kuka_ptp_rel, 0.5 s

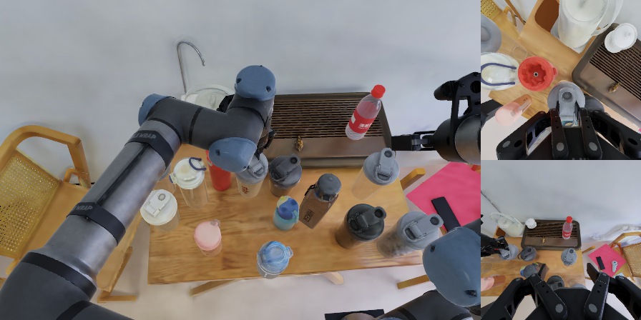R joints -72 -52 -112 -77 80 16, 371 -365 417, 49 -1 -87, 0 -100 1, 88. L joints -113 -101 -94 -75 90 -57, 459 -45 207, -1 0 -100, 55 -83 0, 34. Camera 63 13 997, 45 -3 -89, -7 -100 0

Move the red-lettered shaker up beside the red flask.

L: PTP_REL {A1 -0.26, A2 -0.14, A3 -0.42, A4 0.67, A5 0.48, A6 -0.23}
L: GRIP(49.3)
